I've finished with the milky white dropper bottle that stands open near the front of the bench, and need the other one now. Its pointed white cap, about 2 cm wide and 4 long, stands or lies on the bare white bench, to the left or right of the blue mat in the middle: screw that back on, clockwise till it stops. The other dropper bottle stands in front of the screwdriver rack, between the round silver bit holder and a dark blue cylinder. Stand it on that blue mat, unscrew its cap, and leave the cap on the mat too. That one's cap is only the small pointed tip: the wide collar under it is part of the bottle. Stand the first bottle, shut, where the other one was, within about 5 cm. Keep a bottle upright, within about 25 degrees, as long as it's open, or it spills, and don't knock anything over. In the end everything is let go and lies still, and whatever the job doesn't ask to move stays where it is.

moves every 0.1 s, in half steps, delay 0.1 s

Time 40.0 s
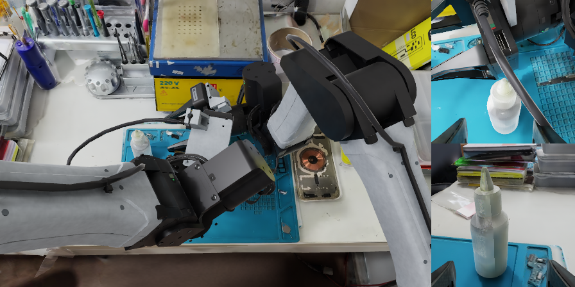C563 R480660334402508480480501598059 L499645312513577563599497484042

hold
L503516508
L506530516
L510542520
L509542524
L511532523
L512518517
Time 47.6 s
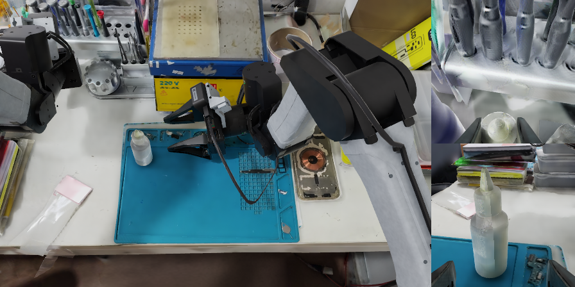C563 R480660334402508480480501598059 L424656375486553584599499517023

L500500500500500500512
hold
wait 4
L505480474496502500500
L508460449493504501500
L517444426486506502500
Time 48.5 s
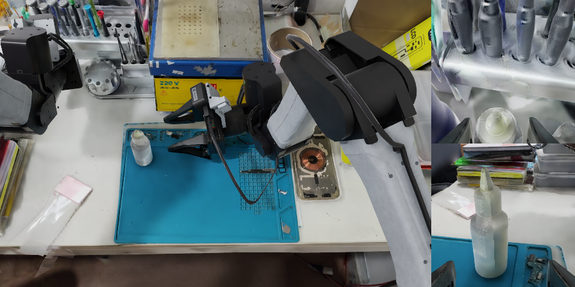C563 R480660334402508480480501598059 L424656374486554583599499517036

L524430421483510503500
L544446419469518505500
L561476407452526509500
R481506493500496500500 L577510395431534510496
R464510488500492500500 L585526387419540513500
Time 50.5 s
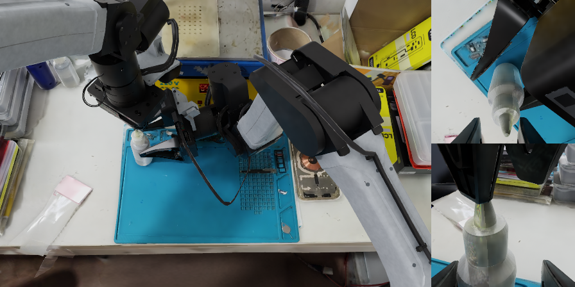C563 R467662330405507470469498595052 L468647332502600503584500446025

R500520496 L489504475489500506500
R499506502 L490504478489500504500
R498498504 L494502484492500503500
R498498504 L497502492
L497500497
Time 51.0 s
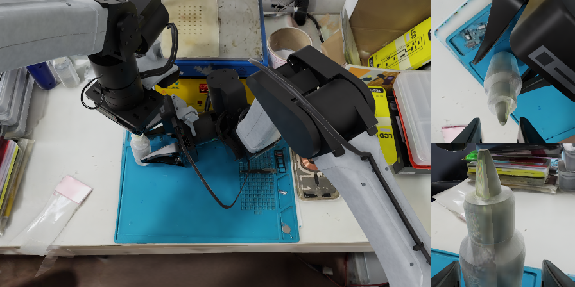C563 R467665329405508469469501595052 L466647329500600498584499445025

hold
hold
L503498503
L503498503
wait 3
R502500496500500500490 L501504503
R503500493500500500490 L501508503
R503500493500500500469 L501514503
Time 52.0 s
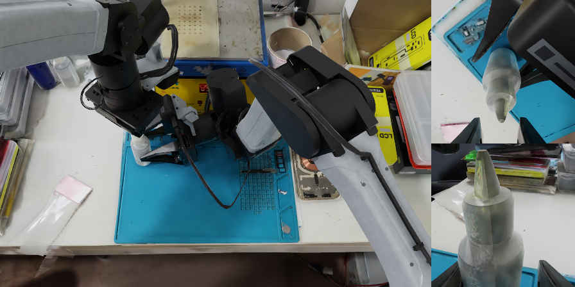C563 R467665329405508470470500595045 L466647328499600497584499445025

R503500493500500500474 L501518503
R503500495500500500485 L500522500
R503498495500500500486 L499524497
R503498495498500499486 L498520495
R503498495 L497518492
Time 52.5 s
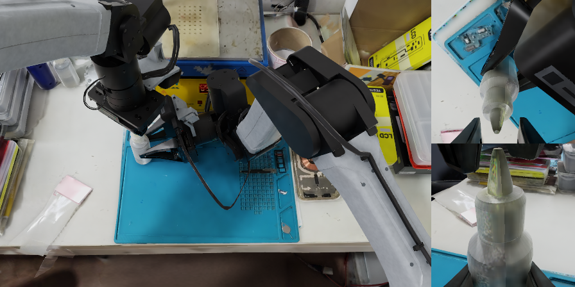C563 R467665329405508470470500595031 L467648330500600498584499445025

L494516489
L494516489
L492516488
L492516488
L494514489
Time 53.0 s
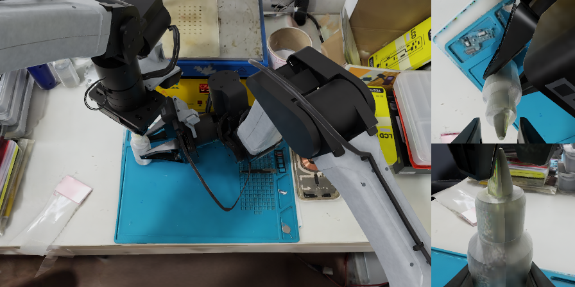C563 R467665329405508470470499595031 L467649330500600499584499445025

L496508494
hold
hold
hold
hold
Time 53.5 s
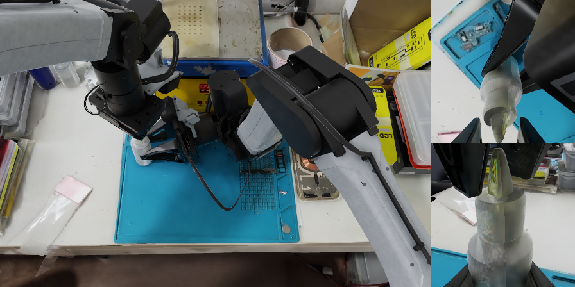C563 R467665329405508470470500595031 L466651329500600497584499445025

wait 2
L496498498
L498498499
hold
L500498500500500500476
L500498500500500500476
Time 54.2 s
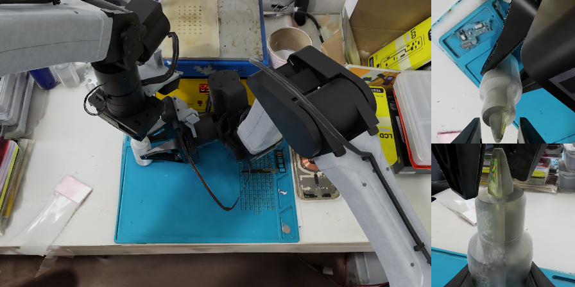C563 R467665329405508470470501595031 L466651329499600497584499445019

L503498499501500498488
L503498499501500498488
L501498498501500498488
L501494498
L501492498
L503492499501456498490
L503492499501410498490
L501492498501372498490
L500492500501352498490
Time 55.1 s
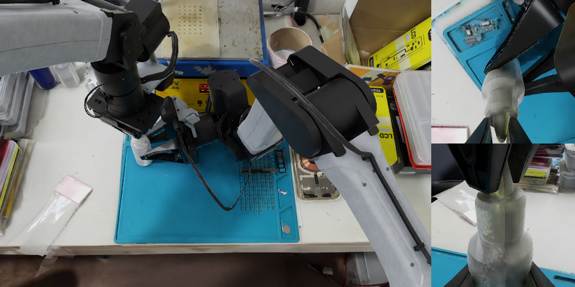C563 R467665328405508470470501595031 L466651328500600497593499464013

L500492500502342501490
L500492500502336501490
L499492502502334501490
L497492503501332503490
L495492502501332503490
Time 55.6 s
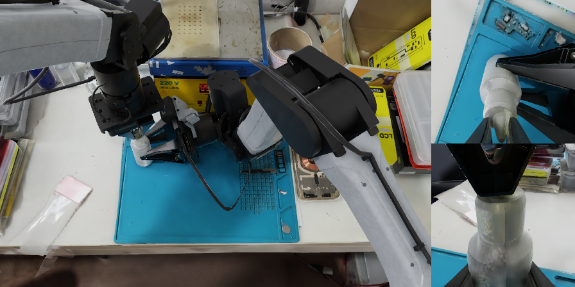C563 R467665328405508469469502595031 L468651327501600498586500552013

L496494500501332503490
L496486500501376503490
L496480498501422503490
L495468497498458504490
L495454497498476504490
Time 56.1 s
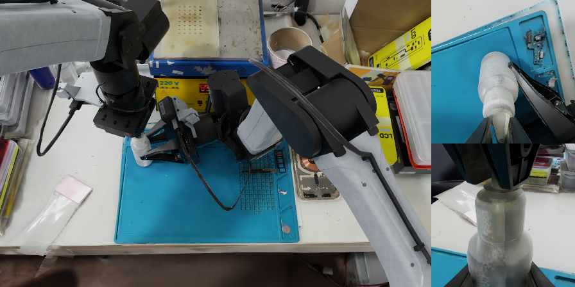C563 R467665328405508469469502595031 L470650328501600500528500596013

L495454497499486502490
R500500504 L496460500501490503490
R500500504 L495468502503494503490
R502500505 L496472505504494502490
R500500504 L497472507505496503490
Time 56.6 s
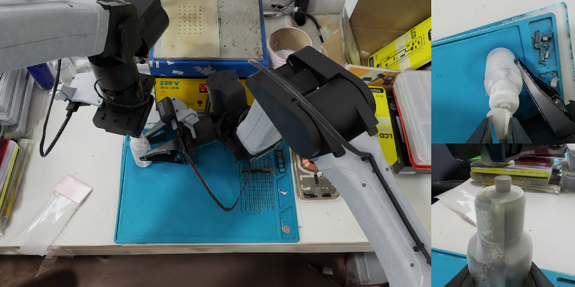C563 R467665328405508469469501595031 L470648326501600498522502598013

R500500504 L496472509505496503490
R500500504 L498476508505496503490
R500500504 L495484506
L495494502
L494500499
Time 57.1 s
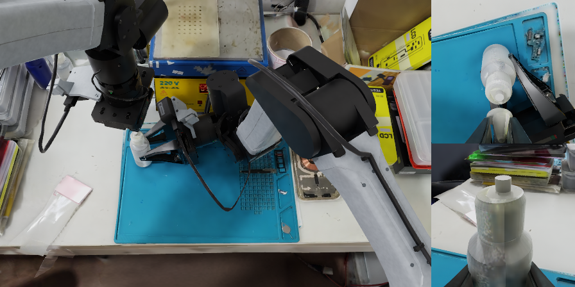C563 R467665328405508469469501595031 L470644327501600500519500598013

L497502501
hold
hold
hold
hold
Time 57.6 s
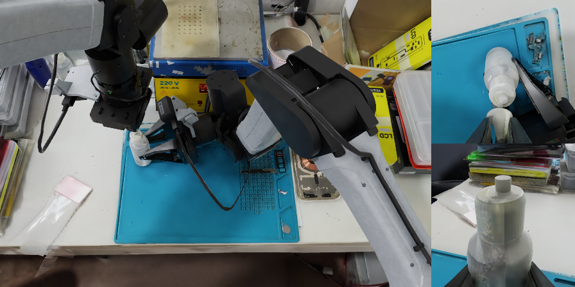C563 R467665328405508469469501595031 L469644327499600500519500598013

R501502498 L508498459500508500490
R500504500 L514492416500516500490
R500504500501500503537 L519504377500526500490
R501504498499500502537 L521516369501532498490
R502506496500500500525 L514562407501524498490
R503512495 L508604444501516498490
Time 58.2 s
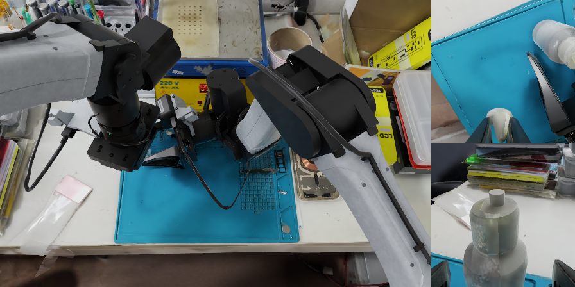C563 R466663329405507470470499595066 L472644309499600500533501594013

R504514495 L507624481501506498490
R505514494 L505630498
R524504500495504497500 L508616506
R543494507496508498500 L508600506504502495490
R559482514496514498500 L508578506504502495490
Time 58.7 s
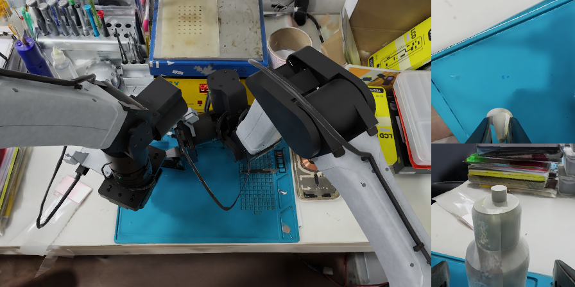C563 R468665328405508470470500595067 L472663303498600498537502593013

R563462525502516501500 L504564502
R559438525505516503500 L500546496
R556426522509514504500 L495532491
R556406508513514506500 L493524486
R559394496513512506500 L491524482
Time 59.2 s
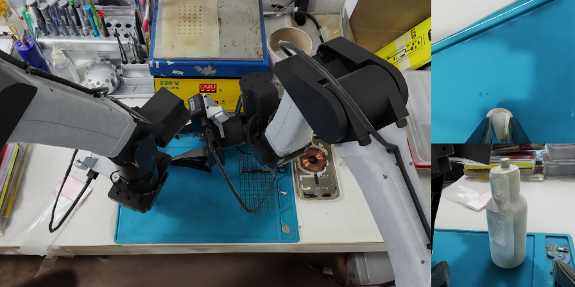C563 R481662330403510480480507598067 L474670306501600502537497593013

R541412497513508506500 L489524482495502502490
R517438506513504506500 L488524479494502504490
R501464507511500505500 L489520482494502504490
R500478500507500503500 L494510489
R500480500507500503500 L500504496
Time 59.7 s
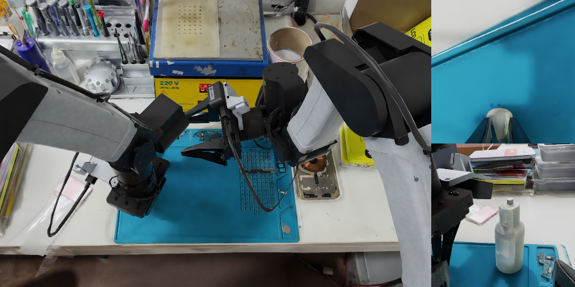C563 R487653329402509485485504599067 L472673304500600501537500593013

R500480500505500503500
R499480502
R499482502
R499486502
R500494500
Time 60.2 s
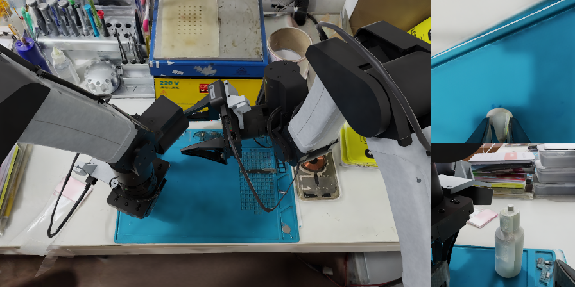C563 R487651329401508485485501599067 L472673304500600501538499593013

hold
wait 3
L501500498498500499518
L500500500498498499518
L500500500498500499516
hold
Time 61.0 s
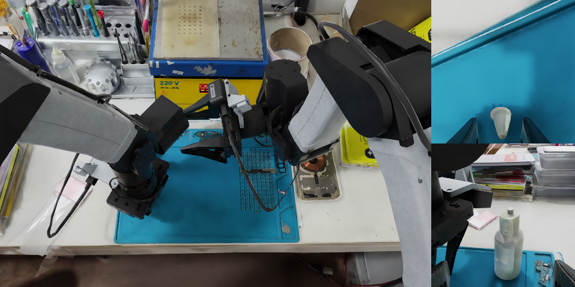C563 R487650329401508485485501599067 L472673304500600500538500593029

hold
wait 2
L500470500
L500444500
L498412499
L501384503506498496500
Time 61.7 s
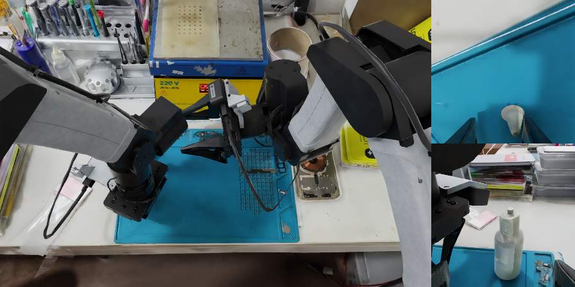C563 R487650329401508485485501599067 L471671302498600497538503592030

L496370498506498496500
L487368485
L485408484
L487446485
L491478491
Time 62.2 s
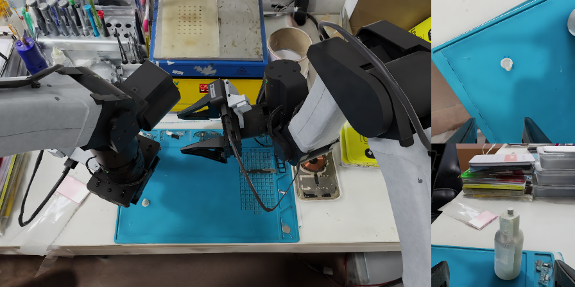C563 R487650329401508485485501599067 L471651301501600501538499592030

L496486498
L502486505
L504486506
L505486509
L505488509
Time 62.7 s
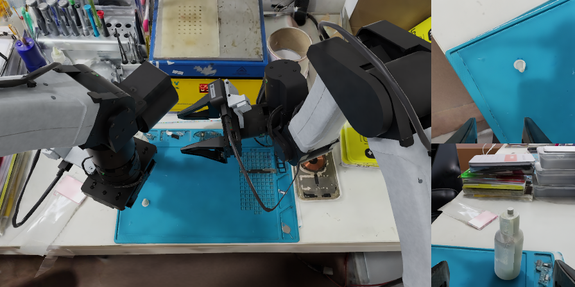C563 R487650329401508485485501599067 L470650299499600498538502592030

L505490509
L504494506
L501498503
hold
hold
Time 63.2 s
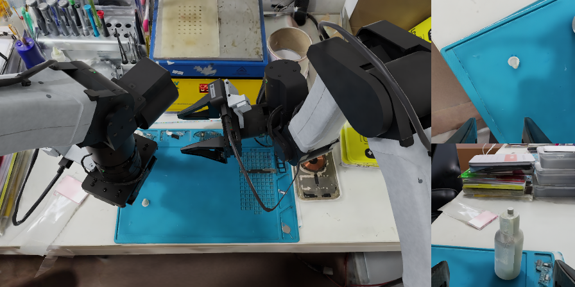C563 R487650329401508485485501599067 L470648300500600500538500592030

hold
hold
hold
hold
hold
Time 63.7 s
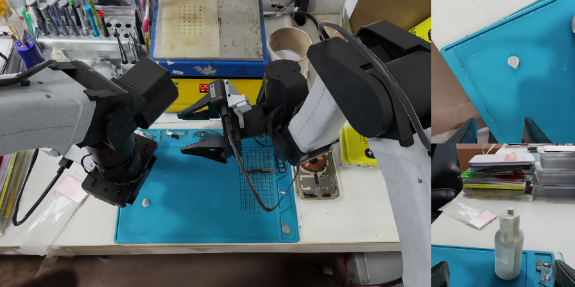C563 R487650329401508485485501599067 L470648300500600500538500593030

hold
hold
hold
hold
hold
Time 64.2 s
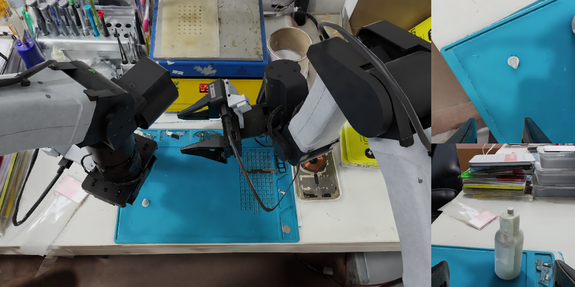C563 R487650329401508485485501599067 L470648300500600500538500593030

done
